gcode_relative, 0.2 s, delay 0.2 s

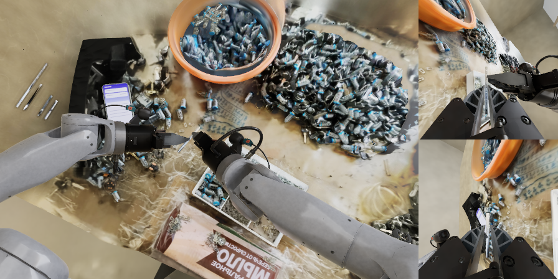R 382 137 152, 35 76 -54, -6 -56 -82, 9. L 359 155 145, 49 -77 -41, -21 -56 80, 5. Camera 161 -11 953, 27 13 -95, 44 -90 0

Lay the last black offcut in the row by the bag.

T1 G91 G1 X-9.2 Y-20.8 Z15.0 A0.1 B0.2 C0.1 S73.7
T2 G91 G1 X-1.3 Y31.9 Z1.1 A2.5 B-0.1 C0.8 S0.0
